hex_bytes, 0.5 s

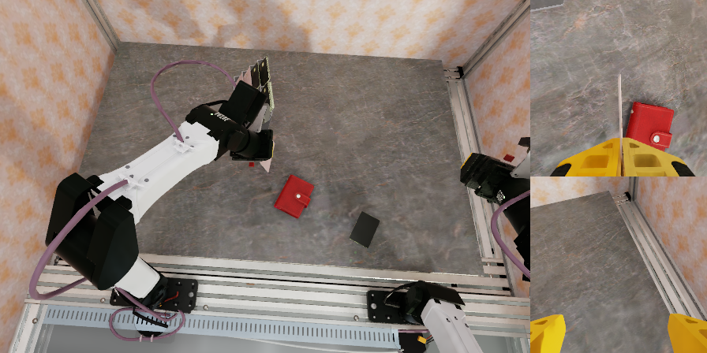R 436 499 219, 31 58 75, 93 0 -38, 66. L 8 651 327, 43 87 23, 90 -40 -18, 0. Camera 780, 1 93 37, 100 -1 0

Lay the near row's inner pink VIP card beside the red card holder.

800800800800800800494511BE0A915B96E6932FFF
